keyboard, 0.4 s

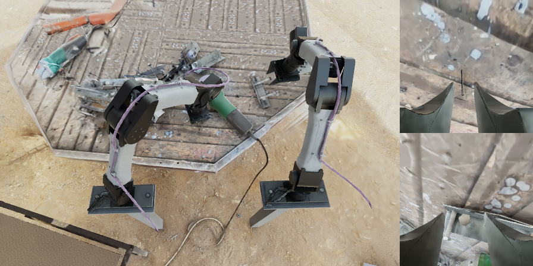R 298 818 695, -10 96 28, 18 29 -94, 50. L -22 836 490, -10 94 33, 95 0 31, 25. Camera 862, -1 89 46, 100 2 0

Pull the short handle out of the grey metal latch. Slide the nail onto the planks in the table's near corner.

L> a1 f9 s1 x1
